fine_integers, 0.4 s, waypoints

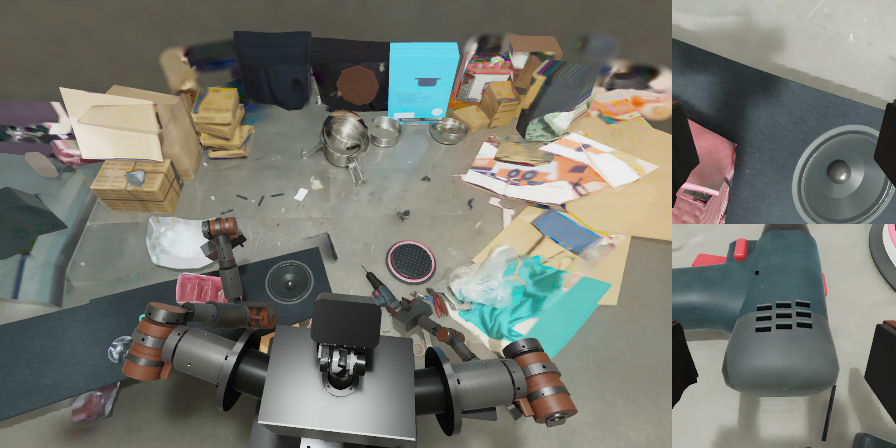R 423 -233 77, 61 49 -63, 63 -77 0, 72. L 468 455 357, 31 2 -95, 63 -76 19, 72. Camera -193 10 1540, 57 4 -82, 9 -100 2
42289,-23338,7719,-24466,-8730,-11761,7200,46766,45488,35723,28280,10543,4589,7200

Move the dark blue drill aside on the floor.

43750,-22123,2977,-24436,-8777,-11769,7200,46770,45481,35729,28281,10531,4592,7200
